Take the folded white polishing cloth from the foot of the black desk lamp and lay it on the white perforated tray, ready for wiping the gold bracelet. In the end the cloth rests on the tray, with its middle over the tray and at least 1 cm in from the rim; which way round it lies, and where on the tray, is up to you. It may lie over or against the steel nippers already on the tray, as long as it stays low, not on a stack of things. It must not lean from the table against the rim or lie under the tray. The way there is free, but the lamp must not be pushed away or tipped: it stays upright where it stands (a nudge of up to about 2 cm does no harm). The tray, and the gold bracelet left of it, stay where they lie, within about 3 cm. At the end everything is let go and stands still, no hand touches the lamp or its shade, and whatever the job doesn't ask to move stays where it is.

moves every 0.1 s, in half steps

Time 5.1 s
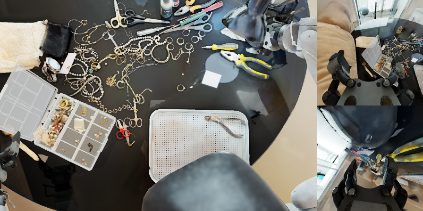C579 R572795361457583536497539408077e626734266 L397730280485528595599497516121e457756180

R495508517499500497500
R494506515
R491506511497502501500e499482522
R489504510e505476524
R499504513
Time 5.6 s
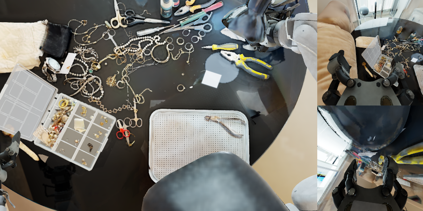C579 R571796364458583535497538407077e626731271 L397730280485528595599497516121e457756180

R497502512
R493504510498500499500
R493504506e502484516
R497502503e506482511
R504500502
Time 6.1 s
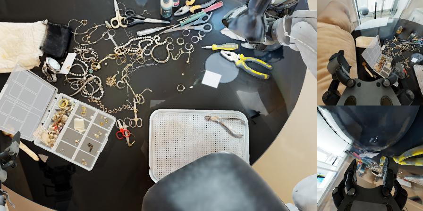C579 R570797366458584535497537407077e625729274 L397730280485528595599497516121e457756180

hold
hold
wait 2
R493512506
R488524512
R483526510
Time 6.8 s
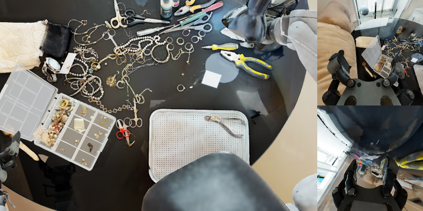C579 R569800367459584535497537407077e623730275 L397730280485528595599497516121e457756180

R483522510e488494517
R486516507e497486516
R498510506
R500502504501502498494
R498498504500502500494
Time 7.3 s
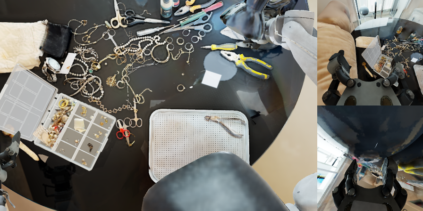C579 R567803369459584535496537407074e622729278 L397730280485528595599497516121e457756180

R499498502500500500488
R499498502500500500488
R501498503502500501488
R502500501502500501488
R503500499500500500488
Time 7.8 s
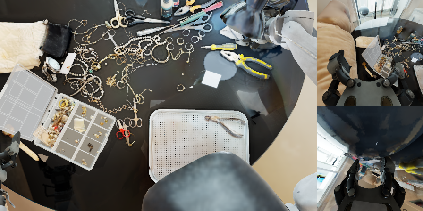C579 R566803369458584535496537407063e622729278 L397730280485528595599497516121e457756180

R503502499500500500494
R502500501500500500494
R503492497500500500494
R507484494500500500504
R510476487
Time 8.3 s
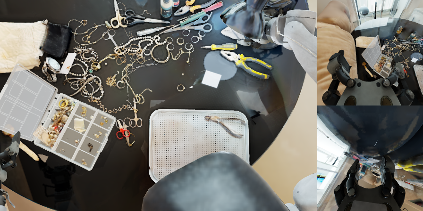C579 R568801368459584535496537407062e623728277 L397730280485528595599497516121e457756180

R512472481e533464495
R509482489e524470500
R506494496
R496496500
R494498499
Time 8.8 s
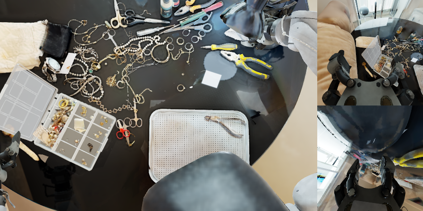C579 R570798366459584535496537407062e627724276 L397730280485528595599497516121e457756180

R494498499
R496498500
hold
hold
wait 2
R511488474
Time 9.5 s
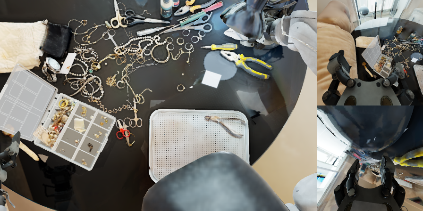C579 R569797365458583535496537407062e628723276 L397730280485528595599497516121e457756180

R522476449
R527484462
R524492456499502493500
R515490441499506497500
R517490427
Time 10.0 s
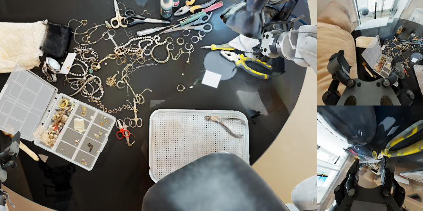C579 R572793353458583537493537407062e638711270 L397730280485528595599497516121e457756180

R518496449
R509498449498502495500
R496494439501506498500
R492498422500502496500
R501504444
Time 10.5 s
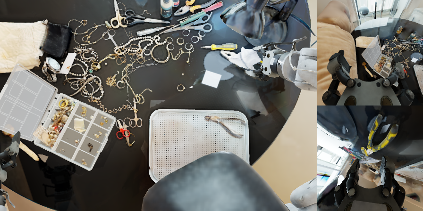C579 R571791339460584538490537408062e642695268 L397730280485528595599497516121e457756180

R489502450497500497500
R478498445498506499500
R470500428
R484502452
R478502456499502497500
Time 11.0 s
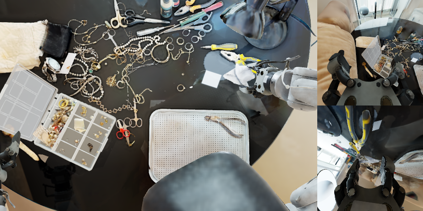C579 R566791327462584539488537408062e643689269 L397730280485528595599497516121e457756180

R468500449501506498500
R453500432
R472502455498502499500
R470502459
R460502452500504500500
